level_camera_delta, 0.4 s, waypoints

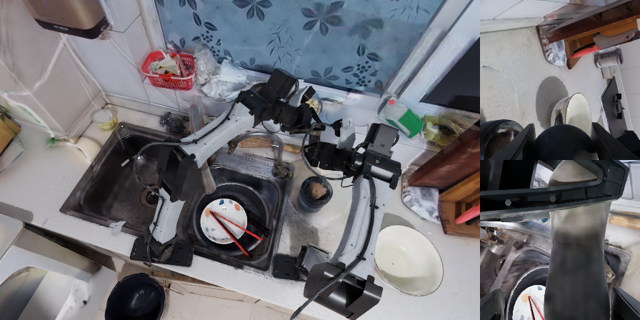R 228 608 405, -46 59 66, 87 45 20, 69. L 241 597 476, 89 45 -7, 38 -83 -40, 36. Camera 1065, 2 85 52, 100 -3 0

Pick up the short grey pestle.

R515490485497501498501 L500491499500502497464
